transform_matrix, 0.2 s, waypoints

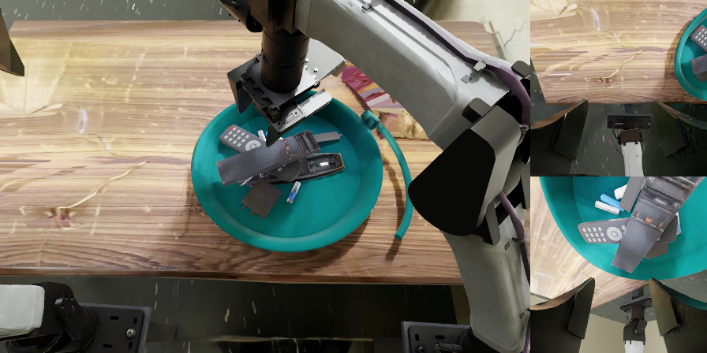R 320 37 152, 8 7 -99, -76 -64 -11, 73. L 276 357 317, 46 1 -89, 1 -100 -1, 87. Camera 7 -1 599, 43 5 -90, 5 -100 -2
right matrix: 0.639 -0.765 0.083 0.320 -0.769 -0.635 0.069 0.037 0.000 -0.108 -0.994 0.152; gripper: 0.073
left matrix: 0.890 0.012 0.456 0.276 0.008 -1.000 0.013 0.357 0.456 -0.008 -0.890 0.317; gripper: 0.087

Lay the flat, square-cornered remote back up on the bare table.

right matrix: 0.433 -0.901 -0.035 0.309 -0.901 -0.434 0.025 0.034 -0.038 0.020 -0.999 0.138
